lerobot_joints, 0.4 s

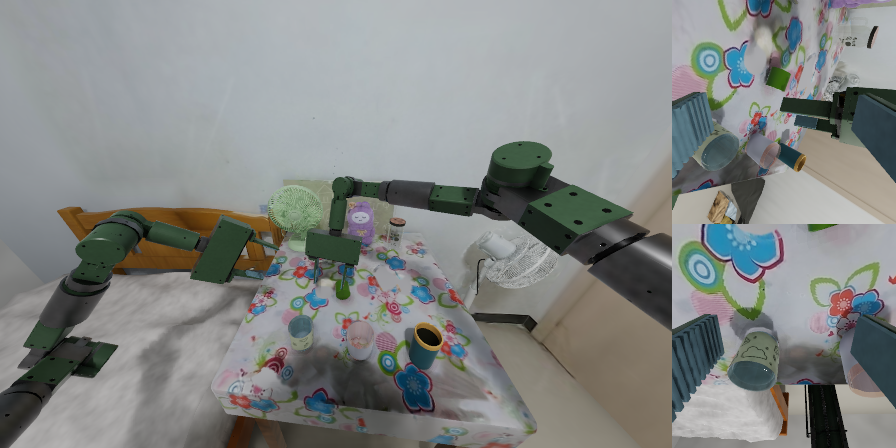R joints 16 104 -22 -43 134 87 64, 554 19 129, -23 12 -97, -22 -97 -7, 76. L joints 25 60 -56 -117 -78 85 -104, 549 195 208, 35 -71 -61, 38 -48 79, 85. Torso joints 543. Base. Camera 132 2 548, 88 -1 -47, -1 -100 0
{"right_j1.pos": 15.7, "right_j2.pos": 103.6, "right_j3.pos": -21.9, "right_j4.pos": -42.9, "right_j5.pos": 134.0, "right_j6.pos": 87.3, "right_j7.pos": 63.7, "right_grip.pos": 89, "left_j1.pos": 25.4, "left_j2.pos": 59.8, "left_j3.pos": -55.9, "left_j4.pos": -116.8, "left_j5.pos": -78.1, "left_j6.pos": 84.6, "left_j7.pos": -104.3, "left_grip.pos": 99, "t1.pos": 543.0, "forward.pos": 0.0, "left.pos": 0.0, "turn_left.pos": 0.0}

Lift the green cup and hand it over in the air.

{"right_j1.pos": 19.1, "right_j2.pos": 102.5, "right_j3.pos": -24.9, "right_j4.pos": -45.6, "right_j5.pos": 125.1, "right_j6.pos": 83.1, "right_j7.pos": 48.9, "right_grip.pos": 88, "left_j1.pos": 25.4, "left_j2.pos": 59.8, "left_j3.pos": -55.9, "left_j4.pos": -116.8, "left_j5.pos": -78.1, "left_j6.pos": 84.6, "left_j7.pos": -104.3, "left_grip.pos": 99, "t1.pos": 543.0, "forward.pos": 0.0, "left.pos": 0.0, "turn_left.pos": 0.0}
